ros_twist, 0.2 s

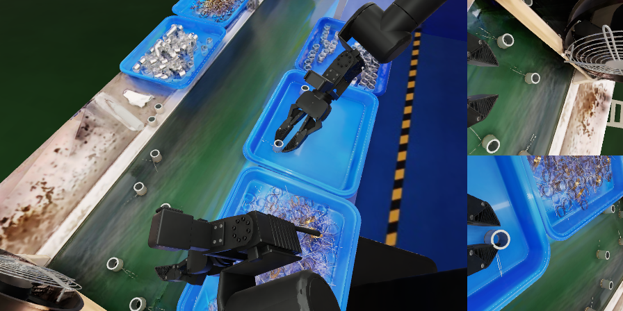R 290 -259 30, 36 61 -70, 87 -50 0, 24. L 432 112 93, 68 23 -70, 32 -95 0, 39. Camera 282 142 596, 18 -49 -85, -94 -34 0

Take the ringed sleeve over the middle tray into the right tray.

right_twist: {linear: {x: 0.000, y: 0.001, z: -0.012}, angular: {x: 0.00, y: 0.00, z: 0.00}}
right_gripper: {position: 0.040}
left_twist: {linear: {x: 0.011, y: 0.064, z: -0.027}, angular: {x: -0.02, y: -0.01, z: 0.69}}
left_gripper: {position: 0.040}
